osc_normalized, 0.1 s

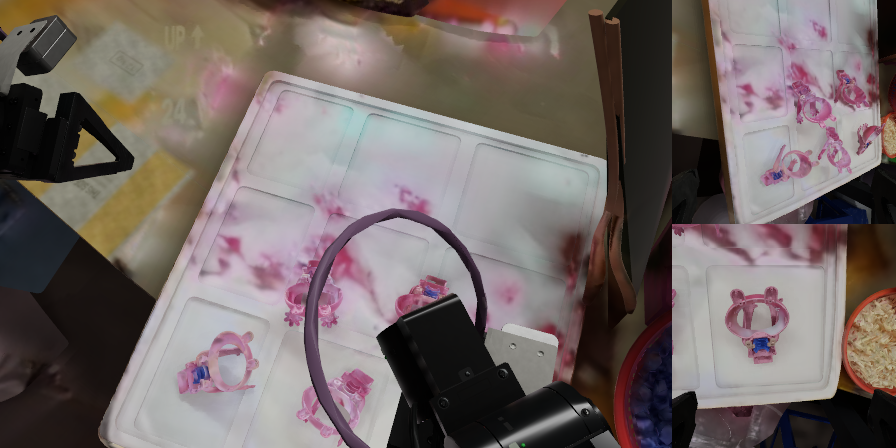R 231 -105 184, 28 -4 -96, 13 -99 8, 90. L 288 291 265, 42 -49 -77, 3 -84 55, 90. Camera 73 -49 814, 41 20 -89, 44 -90 0

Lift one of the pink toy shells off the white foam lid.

[0.002, 0.032, -0.077, -0.009, -0.008, 0.008, -1.00, 0.003, -0.019, -0.009, -0.047, 0.003, 0.005, -1.00]
